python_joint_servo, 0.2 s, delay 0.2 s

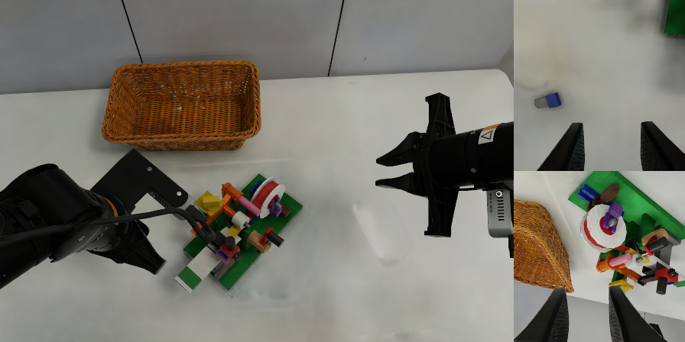R joints 5 65 -51 34 58 85, 254 -177 236, 36 49 -79, -93 18 -32, 22. L joints -39 75 -47 18 55 -10, 234 180 164, 32 4 -95, -60 -76 -24, 31. Camera -1 15 684, 52 -4 -85, -9 -100 0
right.servo_j([0.080, 1.133, -0.882, 0.602, 1.019, 1.481])
right.gripper.move(0.022)
left.servo_j([-0.673, 1.316, -0.822, 0.311, 0.959, -0.178])
left.gripper.move(0.031)

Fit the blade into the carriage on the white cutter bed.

right.servo_j([0.080, 1.133, -0.883, 0.599, 1.019, 1.481])
left.servo_j([-0.622, 1.426, -0.812, 0.394, 0.932, 0.148])
left.gripper.move(0.030)
